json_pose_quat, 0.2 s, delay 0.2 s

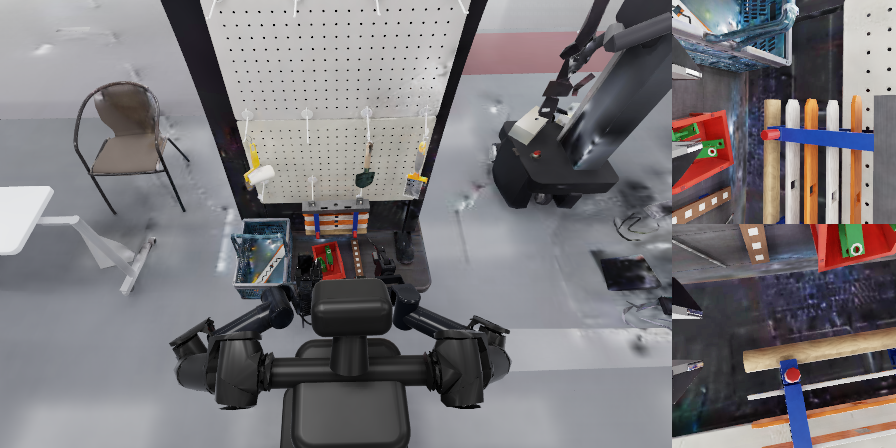R 520 -132 174, 95 20 -22, 25 -14 96, 32. L 435 124 235, 87 4 -50, 4 -100 -1, 47. Camera -156 18 1342, 57 1 -82, 0 -100 -1
{"right": {"position": [0.520, -0.132, 0.174], "rotation": [0.345, 0.547, 0.557, 0.522], "gripper": 0.032}, "left": {"position": [0.435, 0.124, 0.235], "rotation": [0.014, -0.865, -0.018, -0.502], "gripper": 0.047}}

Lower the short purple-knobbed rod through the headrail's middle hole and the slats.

{"right": {"position": [0.520, -0.155, 0.163], "rotation": [0.269, 0.663, 0.520, 0.467], "gripper": 0.033}, "left": {"gripper": 0.048}}
